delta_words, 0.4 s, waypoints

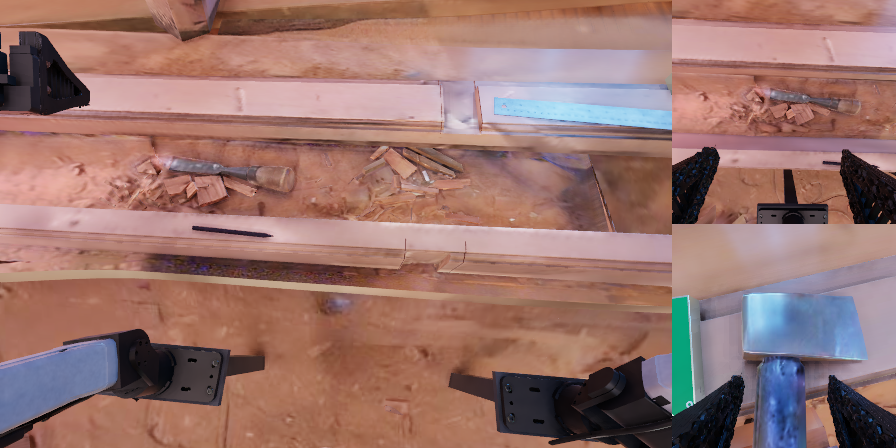R 635 403 329, 19 91 38, 94 -5 -34, 63. L -322 261 253, 6 89 45, 100 -2 -8, 94. Camera 569, -4 93 37, 100 4 0

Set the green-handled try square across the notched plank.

R left 53 up 45 away 11 tipnear 2 ccw 5 tipleft 2 open 1 L right 0
